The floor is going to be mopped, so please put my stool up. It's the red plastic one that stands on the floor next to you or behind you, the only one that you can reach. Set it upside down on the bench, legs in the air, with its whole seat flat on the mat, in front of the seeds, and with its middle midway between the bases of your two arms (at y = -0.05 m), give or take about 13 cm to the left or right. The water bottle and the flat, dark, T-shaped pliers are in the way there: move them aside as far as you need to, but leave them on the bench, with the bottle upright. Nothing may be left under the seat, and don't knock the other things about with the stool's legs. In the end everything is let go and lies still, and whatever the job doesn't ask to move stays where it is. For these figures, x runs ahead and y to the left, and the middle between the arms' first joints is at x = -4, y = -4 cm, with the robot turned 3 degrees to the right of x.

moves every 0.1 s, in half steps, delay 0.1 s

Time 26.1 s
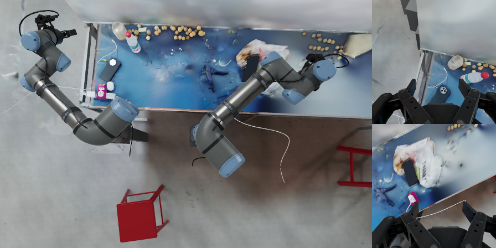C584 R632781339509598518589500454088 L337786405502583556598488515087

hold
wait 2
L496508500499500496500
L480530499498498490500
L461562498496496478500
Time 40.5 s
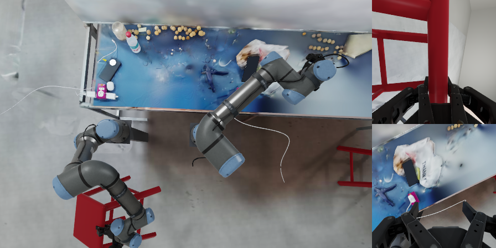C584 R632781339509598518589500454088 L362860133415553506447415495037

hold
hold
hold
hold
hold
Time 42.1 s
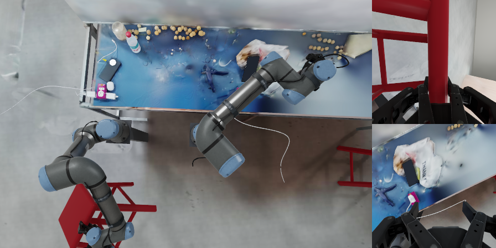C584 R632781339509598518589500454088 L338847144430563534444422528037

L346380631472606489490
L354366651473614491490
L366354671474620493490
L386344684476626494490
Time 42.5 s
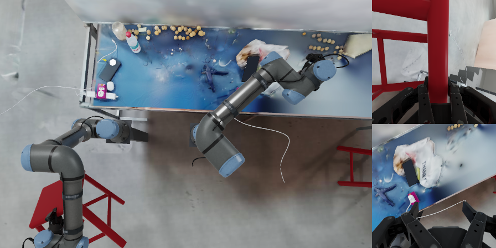C584 R632781339509598518589500454088 L310824168467575558474434570037

L409336695477628496490
L436330699480630497490
L464328698483630496490
L490328690485628495490
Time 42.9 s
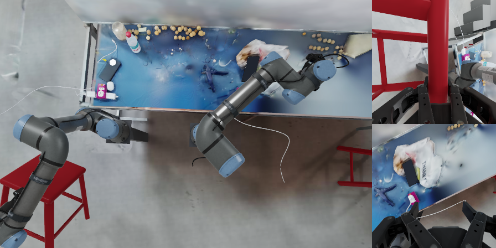C584 R632781339509598518589500454088 L294794204518583553535444575036

L511332677487622494490
L530340660489616493490
L544350639492606490490
L553364619492598490490
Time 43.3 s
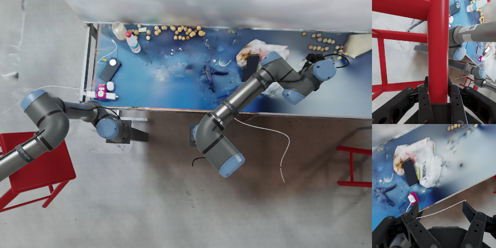C584 R632781339509598518589500454088 L297764236550584519577446534036

L556378598492586490490
L553398578493574492490
L547416557495560491490
L536440538495544493490
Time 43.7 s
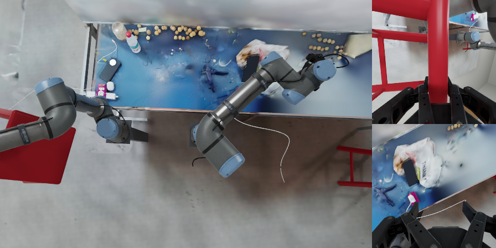C584 R632781339509598518589500454088 L307742254557581487581442493036

L522464519496528495490
L509484507497512499490
L502496499
hold
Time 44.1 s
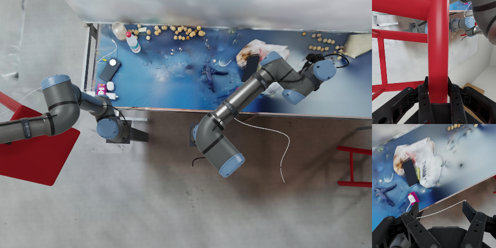C584 R632781339509598518589500454088 L311736258556580476578440481036

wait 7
L498500505500504500490
L497498525505512502490
L496494553508526505490
L501490583514542508490
L505486605517556511490
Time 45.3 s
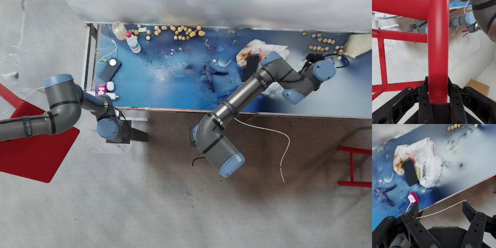C584 R632781339509598518589500454088 L310735264552581473576442471036

L515484625521568509490
L528482641525578510490
L545480652527588509490
L563478656528596511490
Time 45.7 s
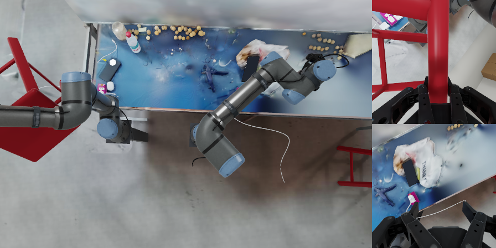C584 R632781339509598518589500454088 L313732287533588466558453434036

L583476651527604509490
L603474643527610509490
L620474630528612506490
L635472614526612507490
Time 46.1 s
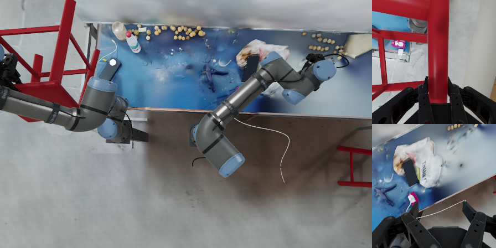C584 R632781339509598518589500454088 L329728314505595470504469405036

L642472594524612506490
L647472573522608507490
L644474553521604505490
L636474532519596506490
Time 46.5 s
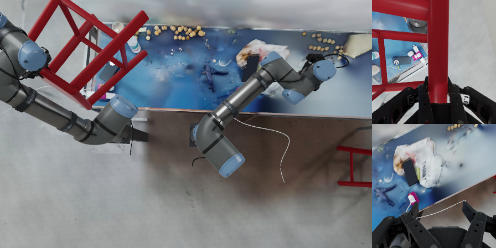C584 R632781339509598518589500454088 L354723330486598488441482421036

L623476515519588504490
L608478504517574504490
L589484498512562504490
L566488494510546503490
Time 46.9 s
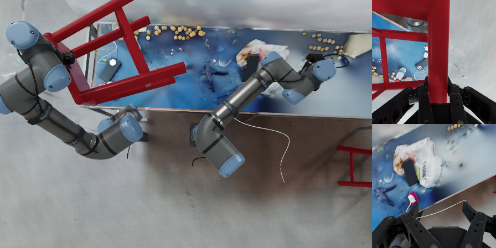C584 R632781339509598518589500454088 L376719333482598508409486461036

L539492496505528502490
L518494497504510500490
L505498502
hold
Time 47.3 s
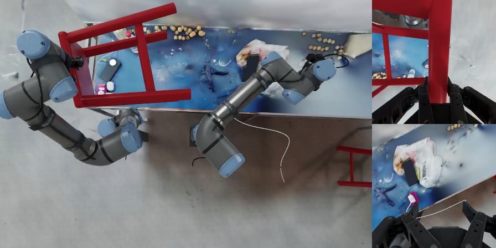C584 R632781339509598518589500454088 L383718332482597514404486476036

hold
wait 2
L502506512499504496490
L504532544494510489490
L505570588485520478490
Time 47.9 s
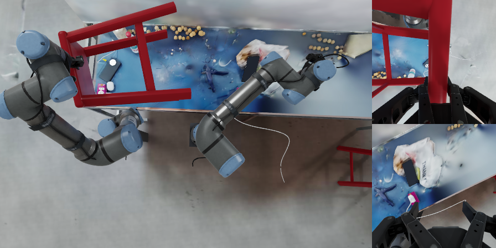C584 R632781339509598518589500454088 L383718333483598514404487477036

L513612630478530464490
L526650655475540450490
L543686665475544439490
L562716663474544431490
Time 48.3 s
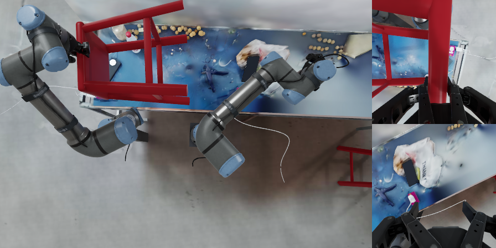C584 R632781339509598518589500454088 L386740356509600502400509497036

L582736649475540424490
L601752626477534417490
L618754592481526415490
L628750561483518415490
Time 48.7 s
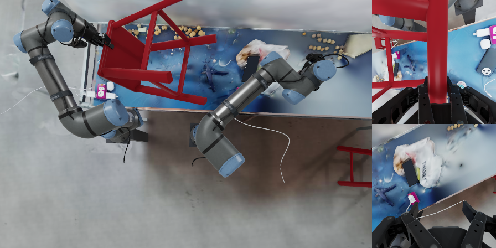C584 R632781339509598518589500454088 L401783383553583481418556515037

L635736528484508418490
L633716501486498424490
L626688478488490434490
L612660462490484444490
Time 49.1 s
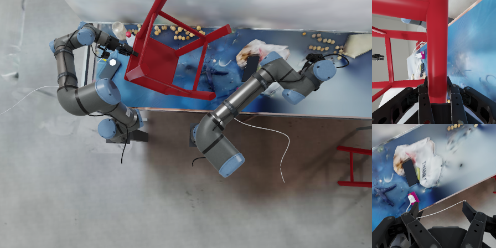C584 R632781339509598518589500454088 L425826388585545472456589511037

L596628455491482454490
L579600453494482466490
L560570460493484477490
L537542473495490487490
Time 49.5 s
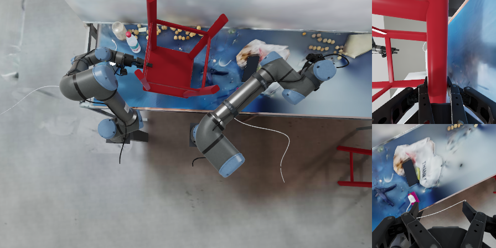C584 R632781339509598518589500454088 L441848380596519480481598504037

L517518487497496493490
L505504496
hold
hold
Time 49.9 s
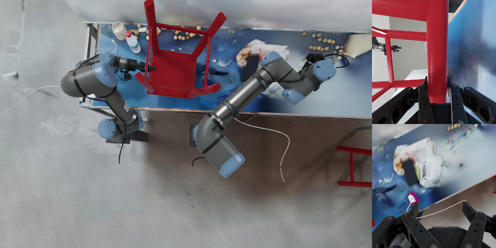C584 R632781339509598518589500454088 L445852378597515483486599503037

hold
L500510500
L499522498
L497532499
L499532496
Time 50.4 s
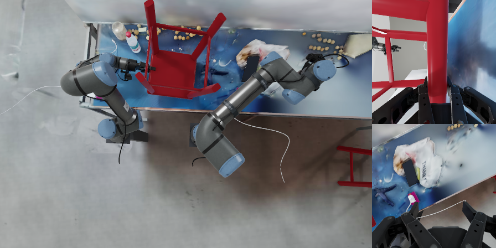C584 R632781339509598518589500454088 L445855378598514483486599502037

L497532499
L499532496
L497532499
L499532496
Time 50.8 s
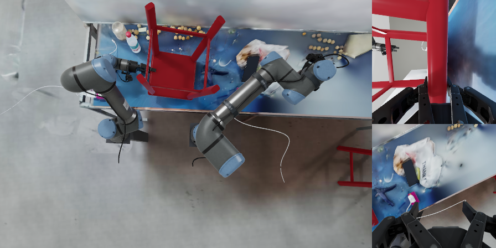C584 R632781339509598518589500454088 L444860378598514483486599502037

L497526499
L499522498
L502514499501500508514
L506510498500500517512
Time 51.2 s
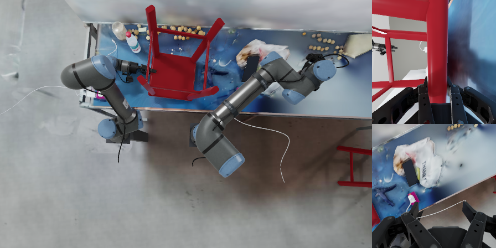C584 R632781339509598518589500454088 L444865378597515483485599502037

L507506497503500525523
L507508497503500525517
L507508497503500525521
L507510497500500523511
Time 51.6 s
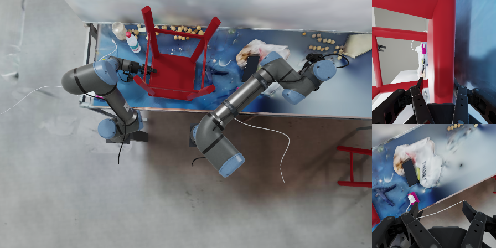C584 R632781339509598518589500454088 L445866378595528484472596503060

L507510497500500523518
L506510498502500523509
L507508497503500525517
L507508497503502525508
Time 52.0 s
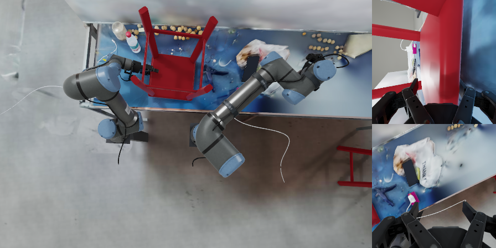C584 R632781339509598518589500454088 L447868377589542484458591504079

L507510497501502525508
L506510498502500523500
L496506500501500515500
L485502501500500506500
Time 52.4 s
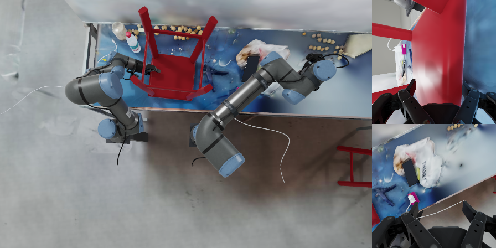C584 R632781339509598518589500454088 L448870377582555484445583505087

L477500502
L477500502
L477500502
L476500505
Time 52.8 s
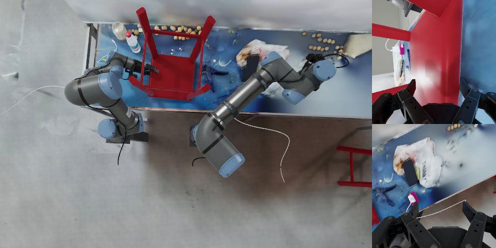C584 R632781339509598518589500454088 L445870377581556484444583504087

L476500505
L476500505
L477500502
L475500503
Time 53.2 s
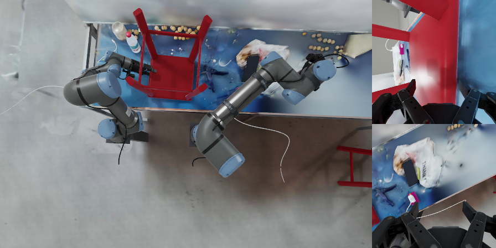C584 R632781339509598518589500454088 L441870378581556484444583504087

L475492503
L474486504
L474482504
L474482504
